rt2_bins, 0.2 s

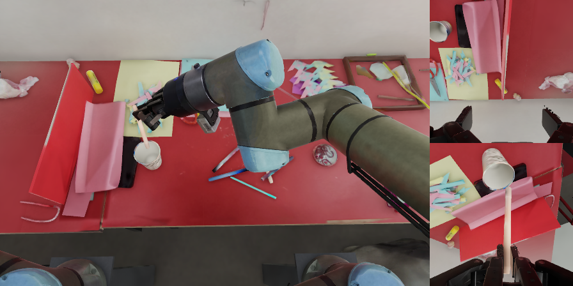R 367 133 253, 11 78 -62, -91 33 25, 11. L 372 380 406, 45 1 -89, 1 100 1, 87. Camera 70 -22 754, 41 -1 -91, -2 -100 1

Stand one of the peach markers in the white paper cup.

0 128 128 127 128 128 128 254 128 128 128 128 128 128 1
